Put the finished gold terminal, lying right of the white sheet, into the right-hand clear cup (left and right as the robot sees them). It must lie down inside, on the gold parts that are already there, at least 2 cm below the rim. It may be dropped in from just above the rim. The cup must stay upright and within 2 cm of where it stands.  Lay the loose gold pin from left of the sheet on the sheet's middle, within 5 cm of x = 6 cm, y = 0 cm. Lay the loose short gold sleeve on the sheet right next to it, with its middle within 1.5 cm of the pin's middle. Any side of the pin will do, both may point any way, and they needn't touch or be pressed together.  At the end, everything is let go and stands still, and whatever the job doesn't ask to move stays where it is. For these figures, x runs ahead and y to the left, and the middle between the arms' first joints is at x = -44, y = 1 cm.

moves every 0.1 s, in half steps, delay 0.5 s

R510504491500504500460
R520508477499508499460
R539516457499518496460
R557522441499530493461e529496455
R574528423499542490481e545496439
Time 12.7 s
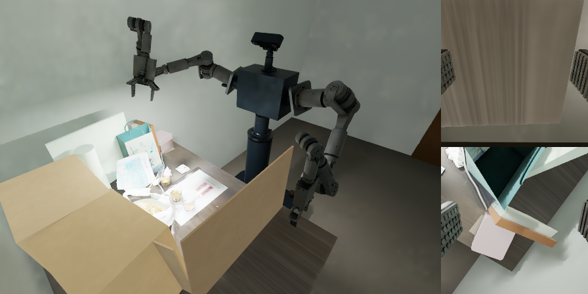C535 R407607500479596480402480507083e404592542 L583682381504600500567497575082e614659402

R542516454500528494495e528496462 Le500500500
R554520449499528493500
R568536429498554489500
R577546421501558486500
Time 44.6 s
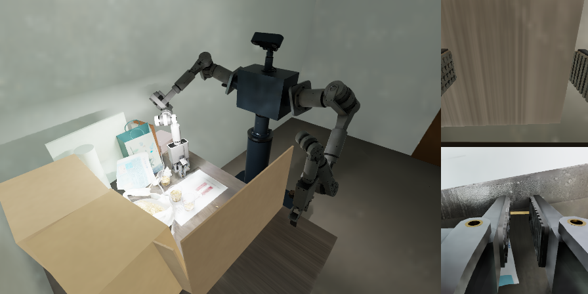C535 R455697461501600500422500437015e428628528 L583682381504600500567497575082e614659402

R499500501500500500495
R499496501500500500495
R500492500500500500509
R500486500
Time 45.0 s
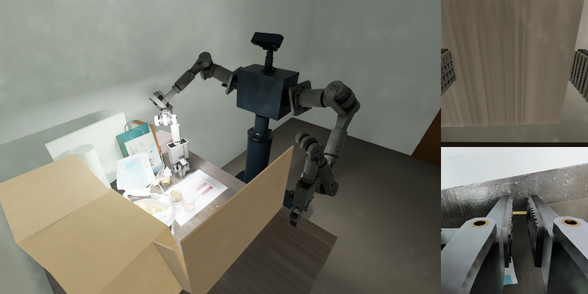C535 R455697460500600499422500437011e428628528 L583682381504600500567497575082e614659402

R500482500
R500488497
R500496497
hold
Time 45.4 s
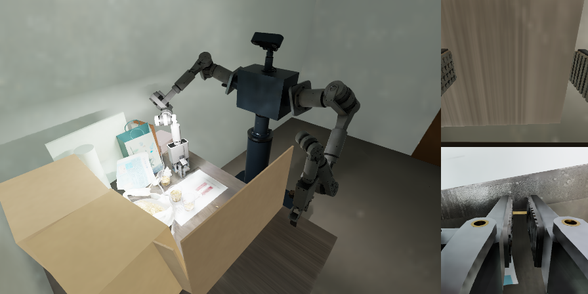C535 R455697461501600499422500437011e428628528 L583682381504600500567497575082e614659402

hold
hold
R500490500
R500480500
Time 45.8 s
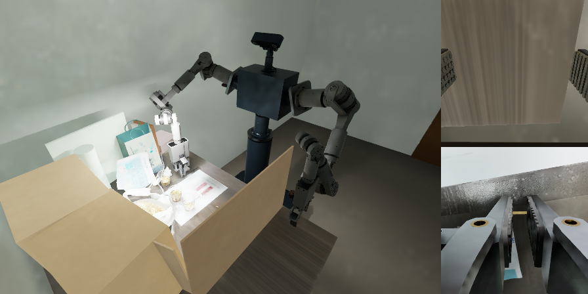C535 R455696462501600500423501437011e428627528 L583682381504600500567497575082e614659402

R499456499
R499438499
R492428491
R485420486
R459448469
R436480452
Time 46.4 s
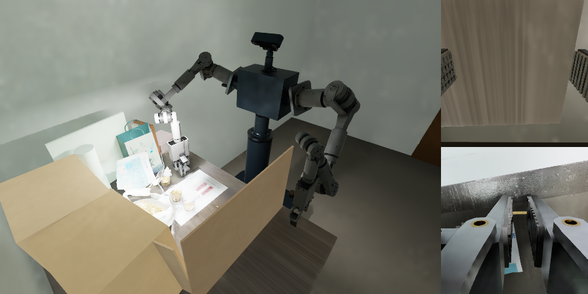C535 R455693462501600501423501437011e427626527 L583682381504600500567497575082e614659402

R436494452
R439500455
R456514469
R474526480
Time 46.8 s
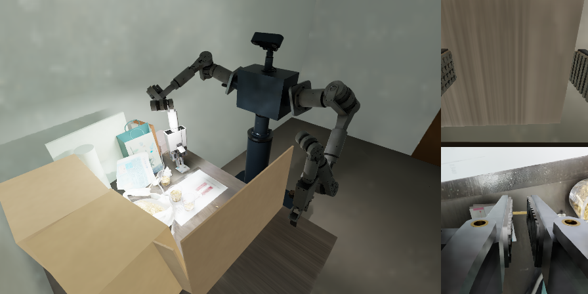C535 R453677459501600500423501436011e426618523 L583682381504600500567497575082e614659402

R489524491
R497518500
R500510500
hold
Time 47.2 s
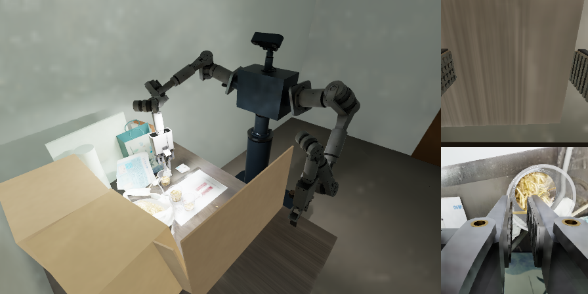C535 R438677450501600500422501437011e426611520 L583682381504600500567497575082e614659402

hold
hold
hold
R499506501
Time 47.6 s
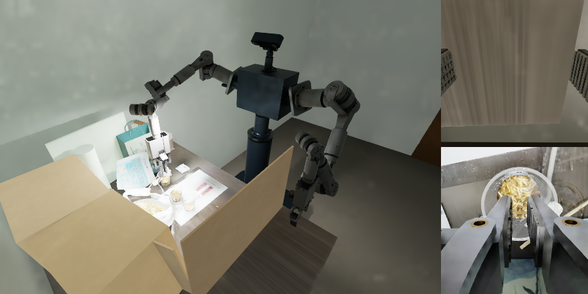C535 R436680448501600500422500438011e427611519 L583682381504600500567497575082e614659402

R494510503
R496520501
R499530501
R500530503 Le516494488
R500526503 Le521492484
R500522500
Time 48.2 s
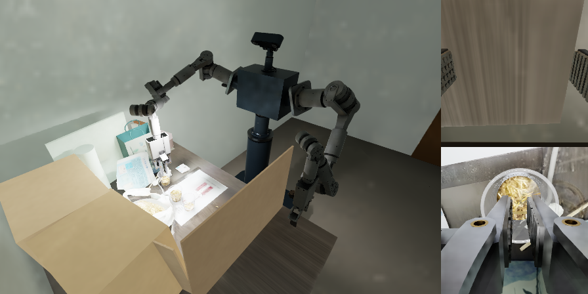C535 R436681448501600500422500437011e428611519 L583682381504600500567497575082e614659402

R500518500
R501510501
R501506501
R500504500500500500514 Le519492486
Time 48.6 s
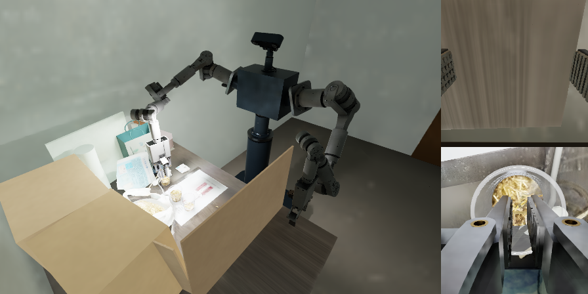C535 R435687448501600499422500437011e428614520 L582682381503600501566497575082e615659401

R500502500500500500509 Le518494487
R500500500500500500506
hold
hold
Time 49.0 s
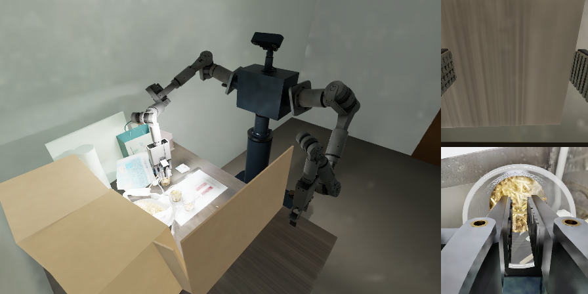C535 R435690448501600500422500437011e428616521 L582682381503600501566497575082e616658400

hold
R499490499 L500500500500500500460
R496480496 L500500500500500500460
R496460496 L500500500500500500460
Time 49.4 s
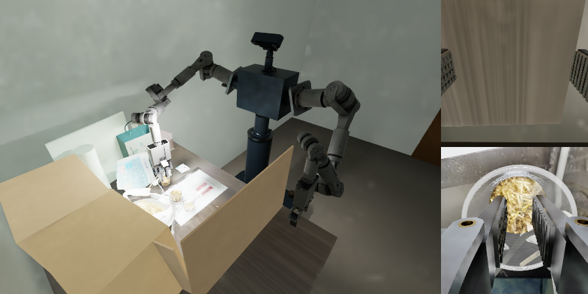C535 R435690448501600500422500437020e428616521 L582682381504600501566497575082e618657399

R499442499 L500500500500500500475
R508424509 L500500500500500500495e519492486
R517410519 Le522490483
R540432550 L503500497
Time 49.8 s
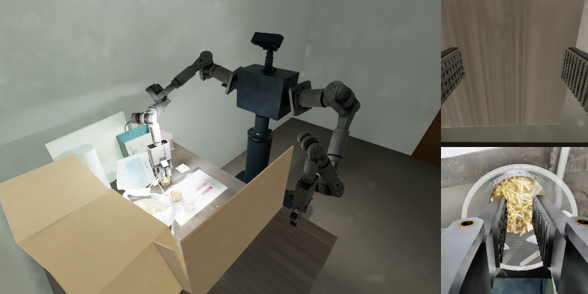C535 R435690448501600500422500437020e428615520 L582682381504600501566497575062e618657399

R559458578
R554474594
R543480599 Le521488484
R529488587 Le522488483
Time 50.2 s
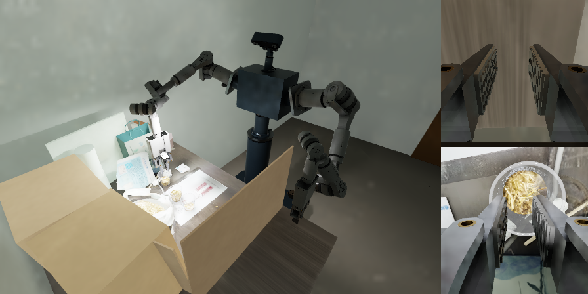C535 R437677450501600501423502437020e426611520 L582682381503600501566497575025e619657397

R518494575 L504500499
R511496552
R505498533
R502498514
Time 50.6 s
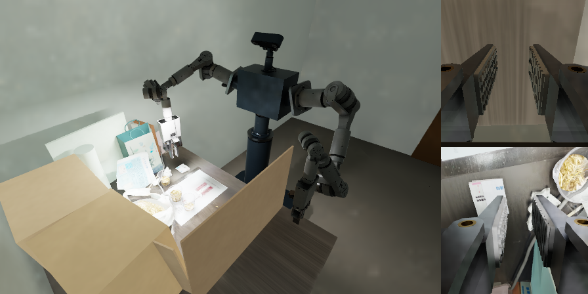C535 R449666467501600500423501437020e421613527 L582682381503600501566497575025e620656397

R500500503 Le515492490
Le513492491
hold
hold
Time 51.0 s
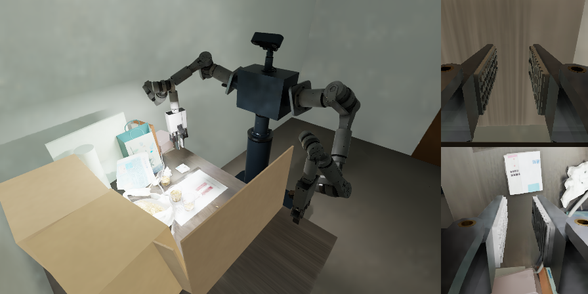C535 R453665481501600500423500436020e417617533 L582682381504600501566497575025e622655395

hold
L491490492500502503500e501488489
L471464470497508505500e489464464
L446428446497516511500e481430437
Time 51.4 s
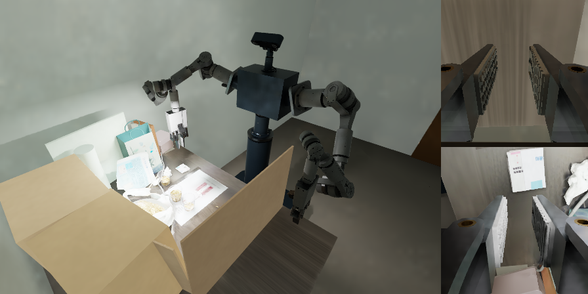C535 R453665482500600500423500436020e416618534 L582682381503600501566497575025e624654394

L429388427495520518500e479394417
L421350420494520524500e481366410
L425322422496518528500e494346415
L434302435495516534500e510338430
L450292450496512538500e524344449
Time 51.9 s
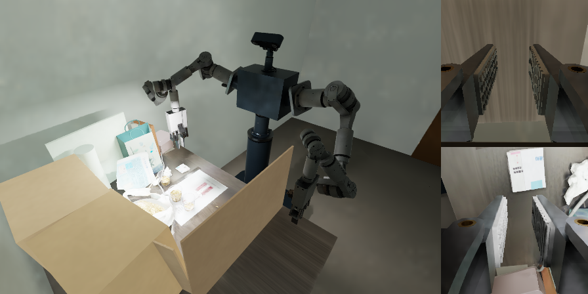C535 R453665482500600500423500436020e416618534 L578677377500600500570500571025e623648389

L468296467499510541500e536360465
L483316483501510540500e542384481
L495356491501506531500e537414491
L500414497500502518500e524450497
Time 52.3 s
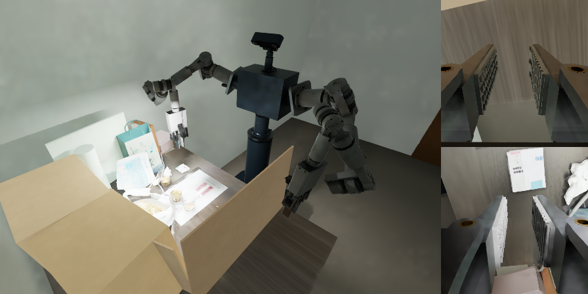C535 R453665482500600500423500436020e416618534 L562644362481598499579516559025e621621372

L501466499498500507500e510480499
L501494499
hold
hold
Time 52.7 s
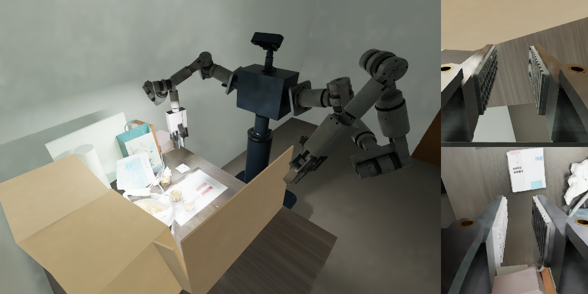C535 R453665482500600500423500436020e416618534 L555604356454589502576538552025e627594365

hold
L496500504501502499500e500498500
L485504510501506499500e493498501
L470510521499510499500e484498501
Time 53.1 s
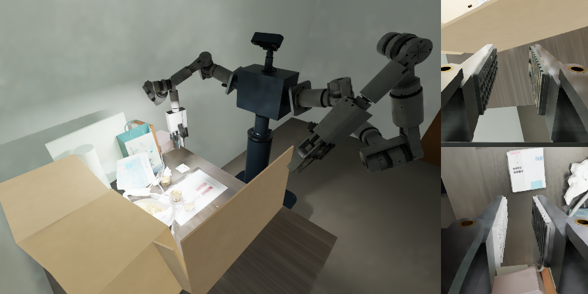C535 R453665482500600500423500436020e416618534 L555596356449586502574543552025e630588364

L456518531497516497500e477496502
L444522542497520494500e470490503
L435528553496524493500e463486504
L427534562496528493500e457486506
L424544574498530491500e450484507
L423550579498532491500e446480511
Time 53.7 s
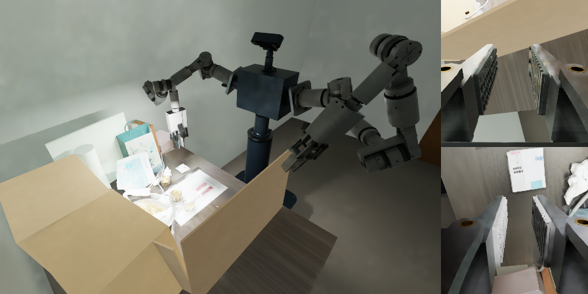C535 R453665482500600500423500436020e416618534 L551598359451587505578542547025e627587364

L424556586498534489500e440476514
L430562592496534487500e435472518
L435570595496534487500e435472520
L441576596498532486500e433470525
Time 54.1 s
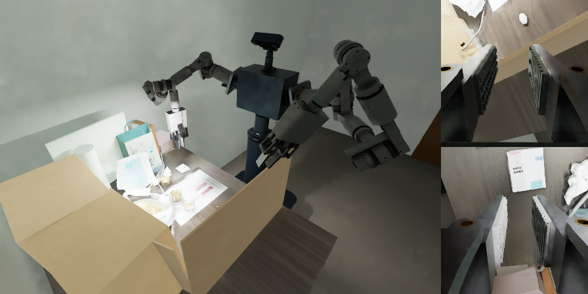C535 R453665482500600500423500436020e416618534 L536604372456589512587539530025e619585366

L448580592498530486500e435470529
L457588584496528487500e434470532
L467590575496526487500e437470535
L475592565494522487500e437468540
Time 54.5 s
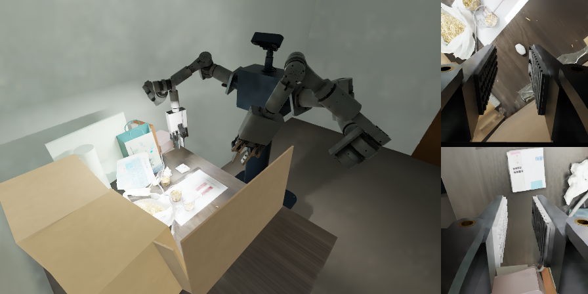C535 R453665482500600500423500436020e416618534 L519617391468592520595532505025e606580369

L481592554494520487500e438468542
L488588538492518488500e441470545
L490586525491512490500e445472546
L494580508489510491500e449472548
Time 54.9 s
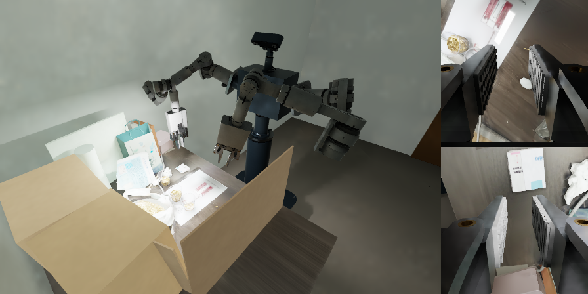C535 R453665482500600500423500436020e416618534 L508635411482595525596523482025e592573375

L495574494488510492500e453472547
L495566483488506495500e458476546
L497556473486504496500e465478542
L498550464485504498500e468480542
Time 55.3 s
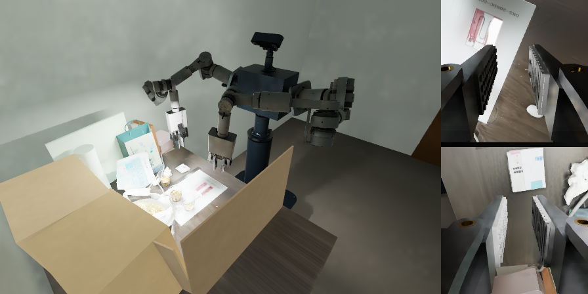C535 R453665482500600500423500436020e416618534 L504654422494597523593514467025e579567384

L495540461486502499500e472484538
L497532460487502498500e477486534
L496524463489502499500e480488529
L496516469490500501500e487490522
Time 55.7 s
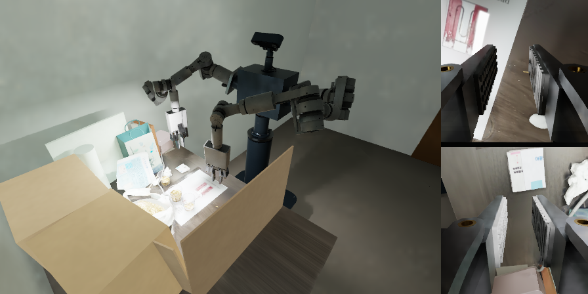C535 R453665482500600500423500436020e416618534 L503670421499599514592507461025e569562394

L499510474493500501500e492492515
L499504487e497496508
L500502494e498498504
hold
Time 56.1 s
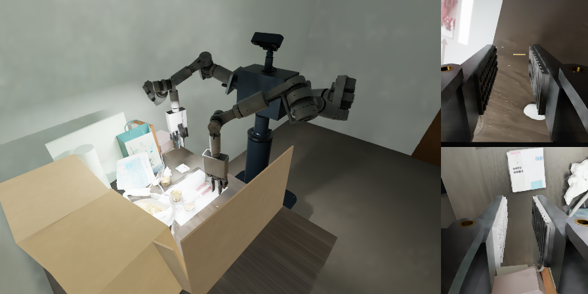C535 R453665482500600500423500436020e416618534 L502678413500600505591502458025e563558402

hold
hold
hold
L500516500
